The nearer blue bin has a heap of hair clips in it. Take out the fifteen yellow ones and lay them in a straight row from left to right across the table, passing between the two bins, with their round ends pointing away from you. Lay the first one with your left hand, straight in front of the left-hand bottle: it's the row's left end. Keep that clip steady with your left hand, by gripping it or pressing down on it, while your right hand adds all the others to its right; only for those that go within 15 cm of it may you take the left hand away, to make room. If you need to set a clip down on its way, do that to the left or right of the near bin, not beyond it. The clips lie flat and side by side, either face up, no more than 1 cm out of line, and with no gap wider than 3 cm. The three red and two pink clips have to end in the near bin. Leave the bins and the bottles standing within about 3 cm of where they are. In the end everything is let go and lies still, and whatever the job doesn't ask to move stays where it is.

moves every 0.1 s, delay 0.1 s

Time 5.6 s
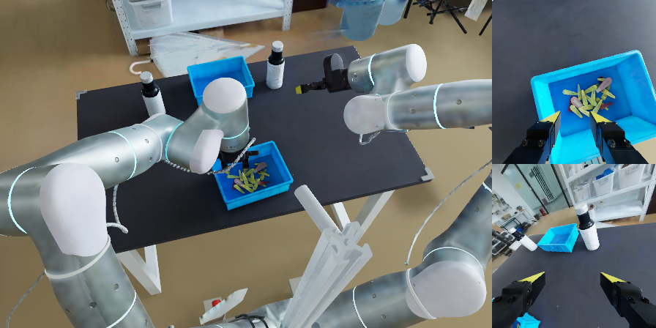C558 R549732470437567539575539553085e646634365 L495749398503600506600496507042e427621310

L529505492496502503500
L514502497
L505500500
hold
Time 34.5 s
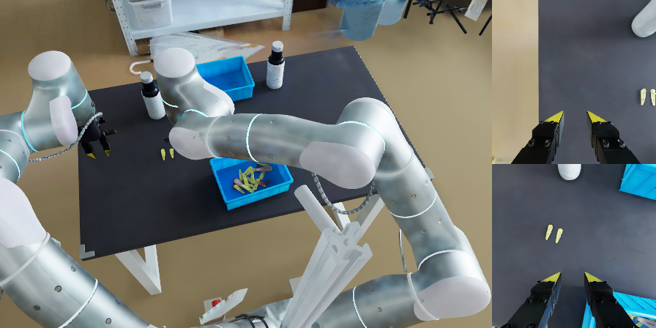C558 R458750417498600501585501553034e553638348 L384750416500600500597500524033e394632303

R565500456499489498500
R566500455499489499500
R564500456499489499500
R561501458499490498500
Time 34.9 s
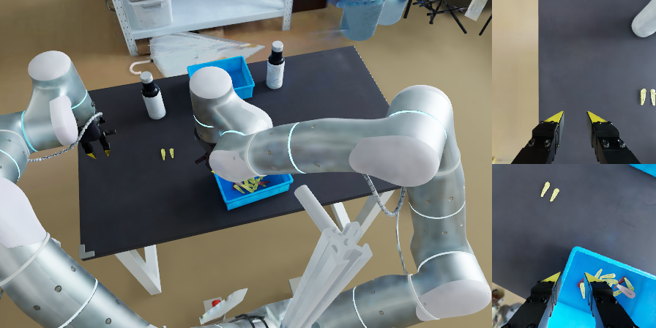C558 R481750401499600501574500567034e570623340 L384750416500600500597500524033e394632303

R555501462499491499500
R540500472499493500500
R528500481499495500500
R514500491
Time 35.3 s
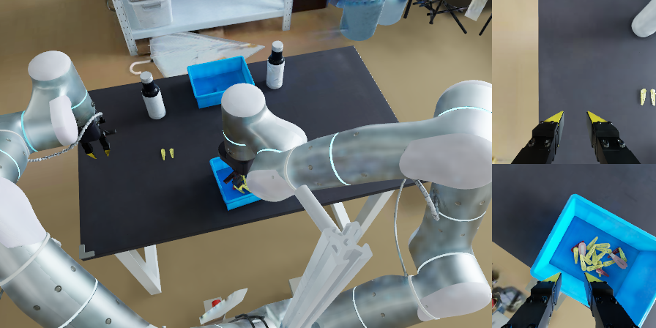C558 R499750388500600500566501575034e584615335 L384750416500600500597500524033e394632303

R506500497
R502500500
hold
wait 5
R496504505500500500485
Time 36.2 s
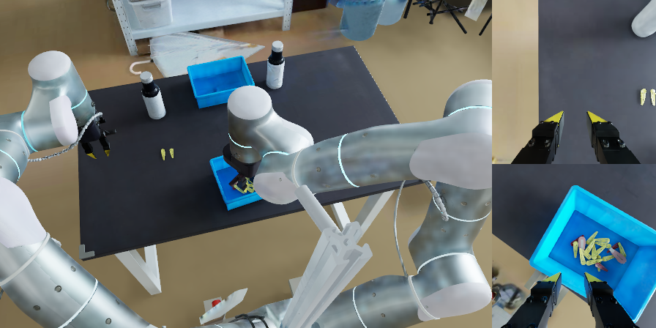C558 R501750387500600499565501576034e587614335 L384750416500600500597500524033e394632303

R492508511500500500485
R482516523500501499492
R474522532
R469528538
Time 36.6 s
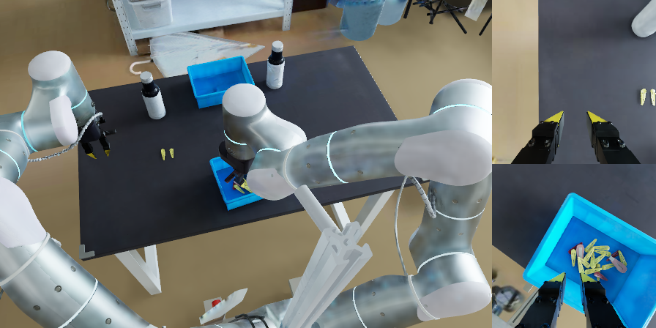C558 R497753393500600500565500576020e581617338 L384750416500600500597500524033e394632303

R468532540
R476533526
R484532510
R493526499
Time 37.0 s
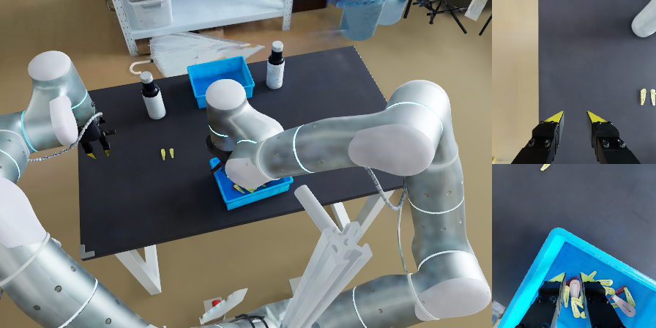C558 R486764405500600500565500576020e569626347 L384750416500600500597500524033e394632303

R497520498
R502511495
R505506490
R508503487
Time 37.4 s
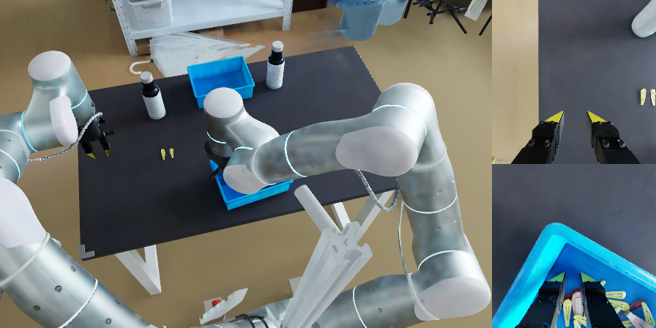C558 R486770404500600500565500576020e565629349 L384750416500600500597500524033e394632303

R508501487
R509500488
R510500489
R510500490
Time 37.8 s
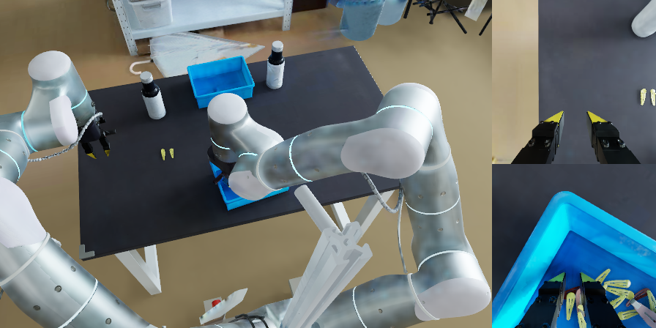C558 R489771400500600500565500576020e566628347 L384750416500600500597500524033e394632303

R510501491
R507501494
R504502497
R501502499
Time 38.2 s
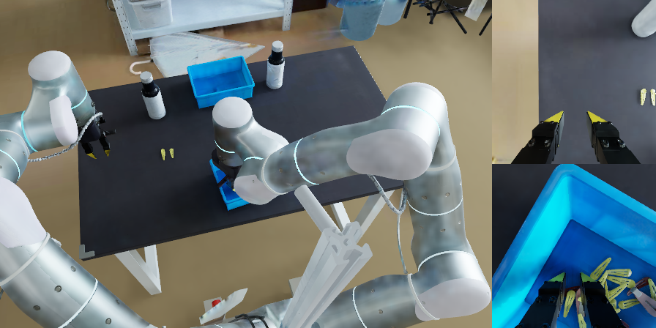C558 R491771397500600500565500576020e568626345 L384750416500600500597500524033e394632303

R501502500
R501502500500501500489
R501502499500501500489
R501502499500500500495
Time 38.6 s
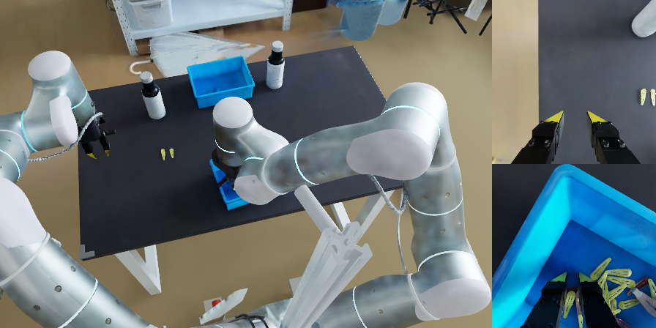C558 R491771398500600500565500576012e568626345 L384750416500600500597500524033e394632303

R501502499
R501496499
R501489499
R500477500
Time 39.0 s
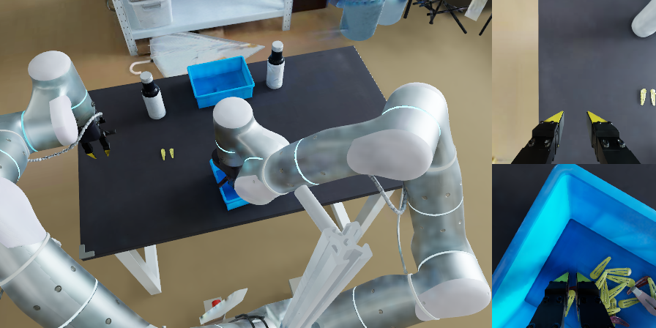C558 R492770397500600500565500576009e569625345 L384750416500600500597500524033e394632303

R498467501
R495459502
R494454502
R493462503
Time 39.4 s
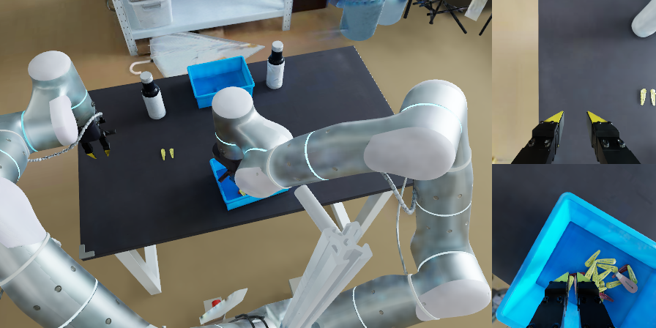C558 R493759396502600499565499576009e574621343 L384750416500600500597500524033e394632303

R494472503
R497485502
R497493502
R498496501
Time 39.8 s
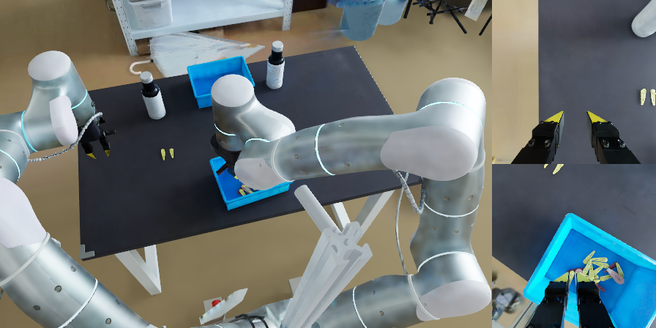C558 R492751397500600500565500576009e579618341 L384750416500600500597500524033e394632303

R498497501
R498497501
R498498501
R498498501
R499498500
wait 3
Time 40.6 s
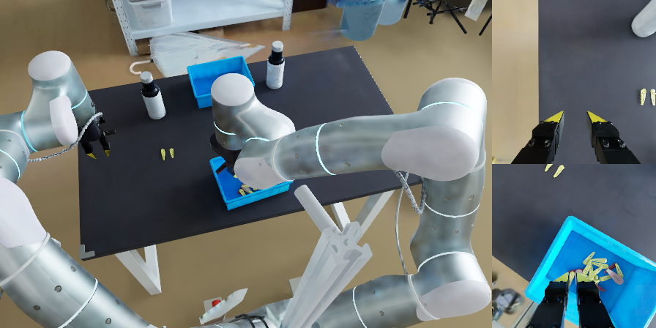C558 R492750397500600500565500576009e579618341 L384750416500600500597500524033e394632303

hold
R501505506500507500508
R502509511500513500508
R505518524500526499505
R507525534500537499500
R508532539500537499500
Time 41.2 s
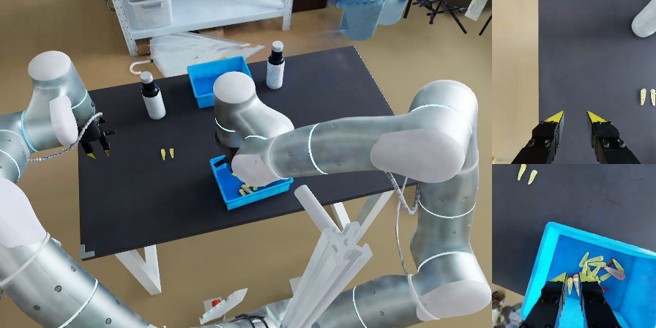C558 R492754403499600500585501553016e575621341 L384750416500600500597500524033e394632303

R509536539500535499500
R506533526500519499500
R503528514501504499500
R501520501
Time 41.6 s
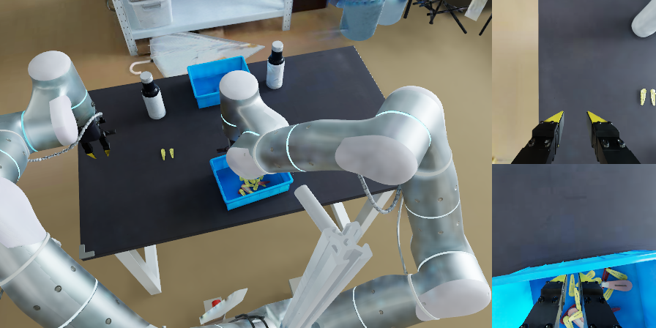C558 R494766415499600500598501518016e564627344 L384750416500600500597500524033e394632303

R502516495
R503509490
R504506486
R502504490
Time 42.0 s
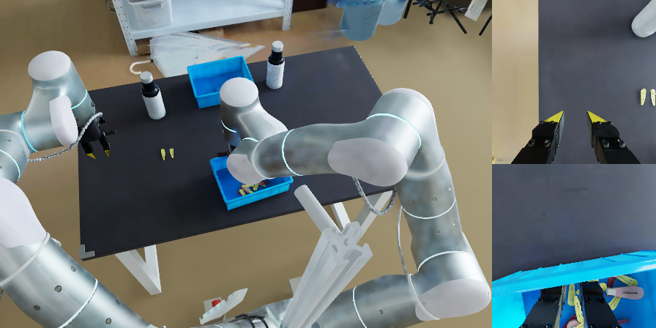C558 R495770414500600501598500518016e561629344 L384750416500600500597500524033e394632303

R501503495
R501503498
R501502498
R501502498499500500491
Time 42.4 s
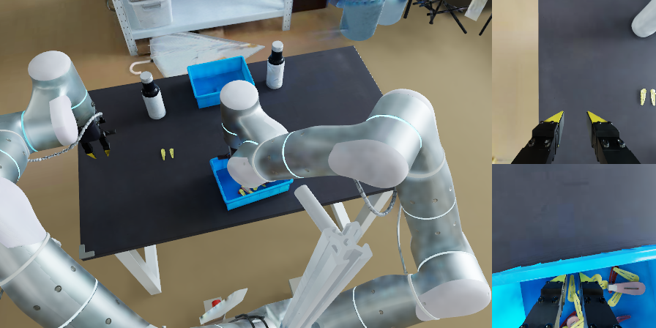C558 R495770412500600501598500518016e561629343 L384750416500600500597500524033e394632303

R501503498499500500491
R501502498
R501502499
R501497499
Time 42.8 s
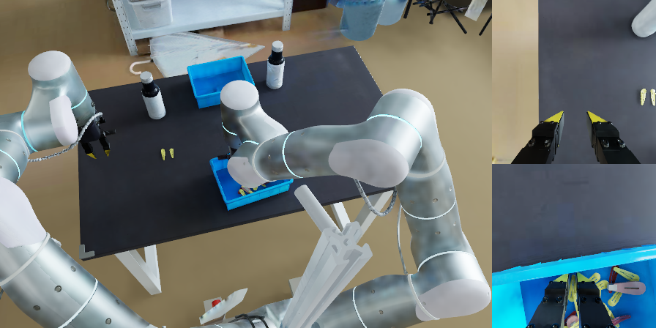C558 R495771412499600500598500518009e562628343 L384750416500600500597500524033e394632303

R500491499
R500483499
R498476501
R498463502
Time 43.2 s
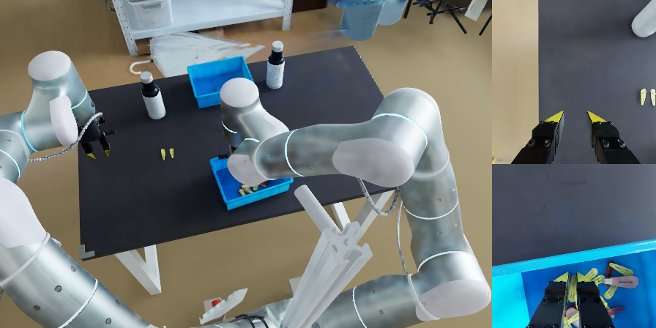C558 R495767411500600499598500518009e564627342 L384750416500600500597500524033e394632303

R498453503
R495456505
R494465505
R497482503
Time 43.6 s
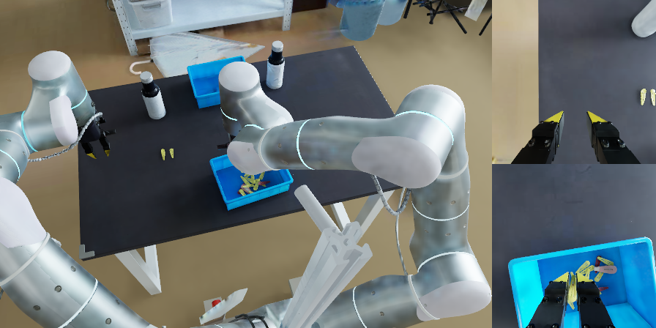C558 R495754411500600499598500518009e570622339 L384750416500600500597500524033e394632303

R498492503
R500497502
R500498502
R500498502
R500498501
R500498501
hold
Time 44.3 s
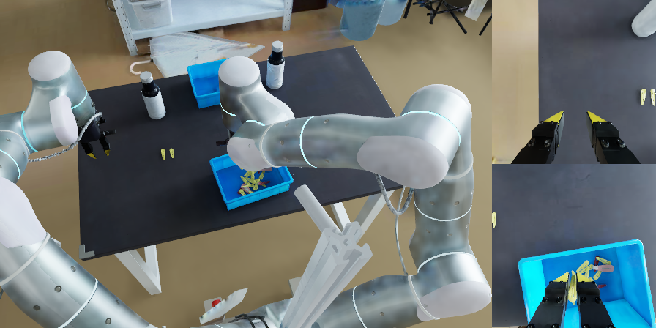C558 R495751412500600500598500518009e572621339 L384750416500600500597500524033e394632303

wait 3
R496500502500494500500
R492500503500488500500
R482501505500476500500
R475502507500466500500
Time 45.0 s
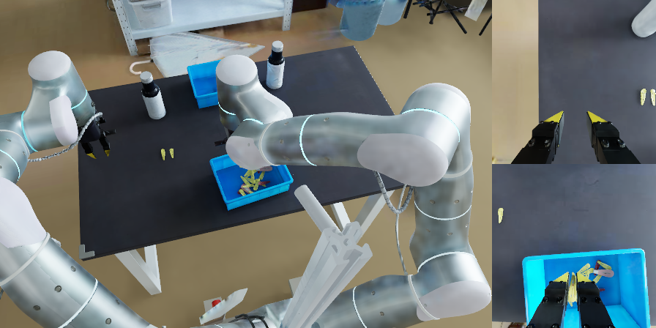C558 R493750413500600501594499533009e572622341 L384750416500600500597500524033e394632303

R468502509499460501500
R465503510498456500500
R463503510498455501500
R462504510498455502500
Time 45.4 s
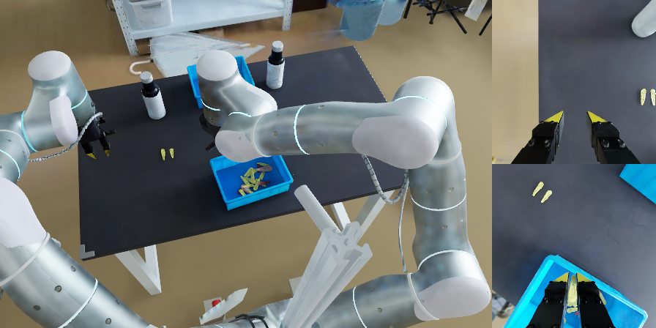C558 R482749417501600501555498583009e572628352 L384750416500600500597500524033e394632303

R463504509498455501500
R462504510498455501500
R461503510498456501500
R461503510499455501500
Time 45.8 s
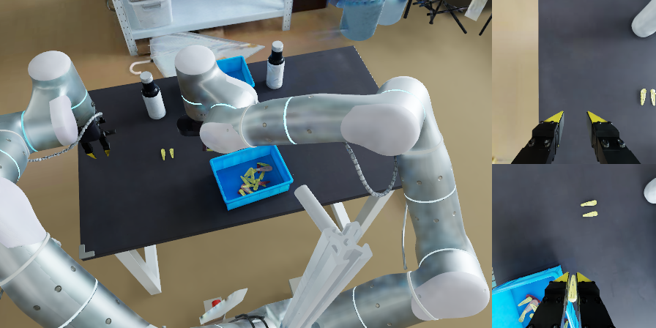C558 R469749422502600501487499599009e569638363 L384750416500600500597500524033e394632303

R461504509499455502500
R462504508498455501500
R463505509498456501500
R461505510498456501500
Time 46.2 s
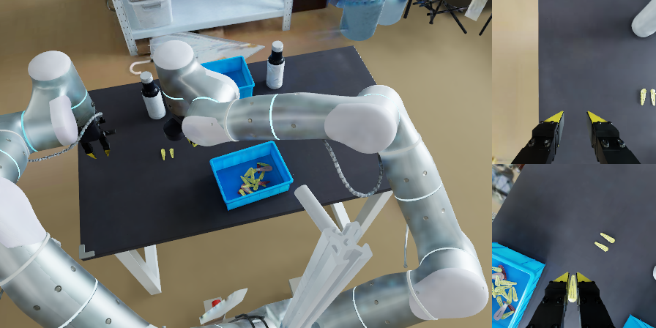C558 R456749427501600502424500565009e563650371 L384750416500600500597500524033e394632303

R465512508498455501500
R467519506498456502500
R479538502498459501500
R489552499498462500500
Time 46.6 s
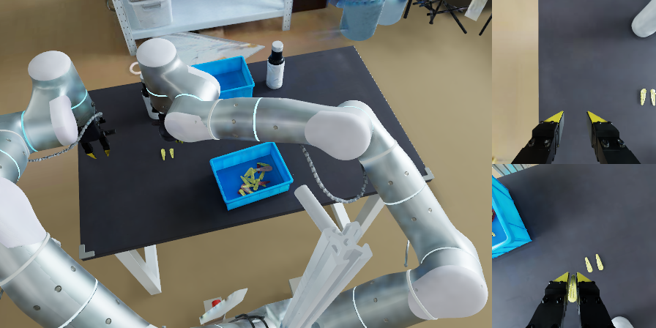C558 R444753431500600502400500501009e555663374 L384750416500600500597500524033e394632303

R498552496498479499500
R501542495498495499500
R501527497
R501518498
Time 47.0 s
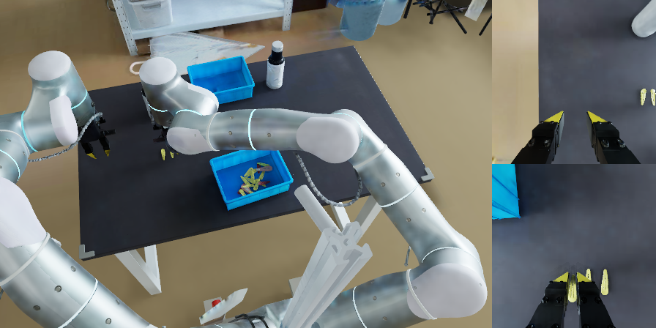C558 R442769431500600501403500474009e553672377 L384750416500600500597500524033e394632303

R501510499500499500505
R501506499500500500505
R501502499
R500498500
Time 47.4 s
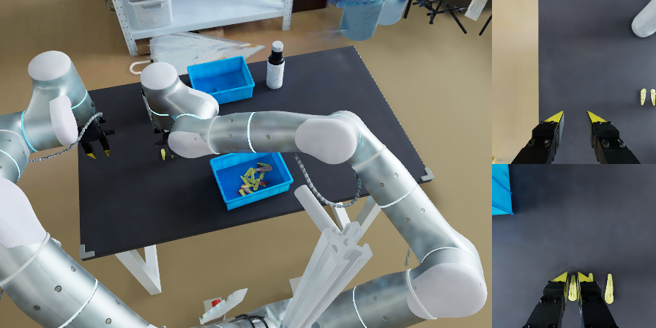C558 R442772431500600501404500474013e553674378 L384750416500600500597500524033e394632303

hold
hold
hold
hold
